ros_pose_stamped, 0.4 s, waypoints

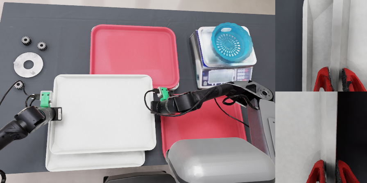R 337 9 134, 11 27 -96, -3 -96 -27, 8. L 348 445 132, 28 -1 -96, -2 -100 0, 10. Camera 183 206 1010, 27 -14 -95, -7 -99 13
right_pose: {position: {x: 0.3375, y: 0.0087, z: 0.1335}, orientation: {x: -0.989, y: 0.022, z: -0.052, w: 0.136}}
right_gripper: {position: 0.0080}
left_pose: {position: {x: 0.3477, y: 0.4451, z: 0.1323}, orientation: {x: 0.990, y: -0.009, z: 0.140, w: 0.003}}
left_gripper: {position: 0.0098}

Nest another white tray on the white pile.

right_pose: {position: {x: 0.2865, y: 0.0373, z: 0.1217}, orientation: {x: -0.989, y: 0.021, z: -0.051, w: 0.137}}
right_gripper: {position: 0.0000}
left_pose: {position: {x: 0.2958, y: 0.4751, z: 0.1213}, orientation: {x: 0.990, y: -0.008, z: 0.139, w: -0.001}}
left_gripper: {position: 0.0000}
